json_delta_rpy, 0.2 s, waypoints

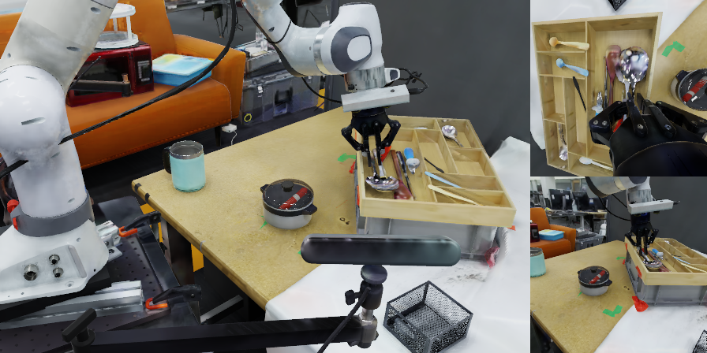R 681 -46 162, 8 -25 -97, -85 48 -19, 18. Camera 10 -830 710, 38 77 -51, 90 -44 0

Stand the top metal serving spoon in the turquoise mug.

{"arm": {"position": {"x": 1.8, "y": -0.9, "z": -8.0}, "rotation": {"roll": 0.2, "pitch": 0.2, "yaw": 0.2}}}
